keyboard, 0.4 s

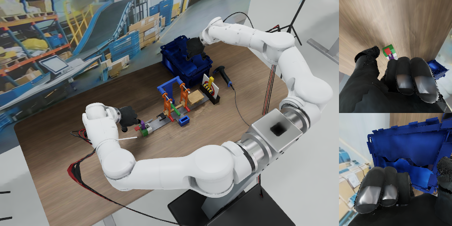R 156 991 1016, 29 94 18, 95 -26 -18, 68, tips -40 -101 194, -33 -191 195, -19 -128 102, 4 -122 105, 16 -120 95. L -200 1041 581, -6 100 -7, 65 9 75, 42, tips -25 108 196, -25 165 199, -21 118 118, -1 114 120, 10 115 110. Camera 1187, 0 85 53, 100 0 0

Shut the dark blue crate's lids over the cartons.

R> d40 r16 s59 k11 e4 j8 z2 L> z3
